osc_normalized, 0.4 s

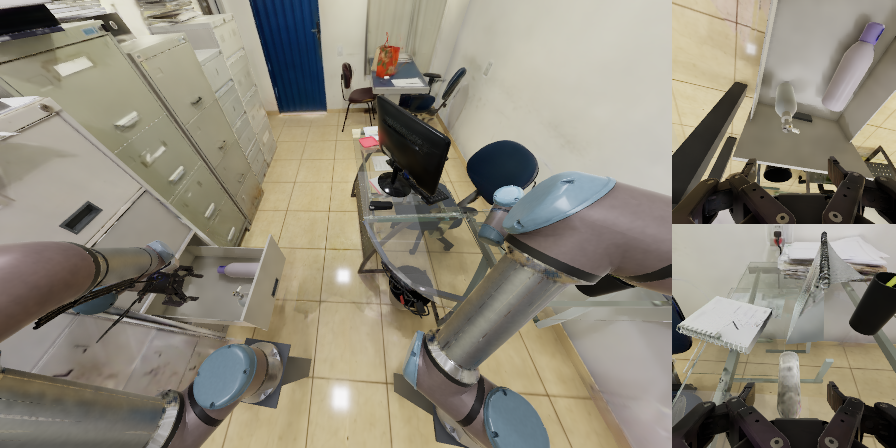R 585 -648 69, 7 -64 -77, -99 -12 1, 87. L 222 642 30, 19 -54 -82, 94 34 0, 87. Camera 57 26 771, 58 12 -80, 13 -99 -5

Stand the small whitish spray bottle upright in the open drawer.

[0.008, -0.047, -0.070, 0.001, -0.009, -0.013, -0.59, 0.000, 0.000, 0.000, 0.000, 0.000, 0.000, -1.00]
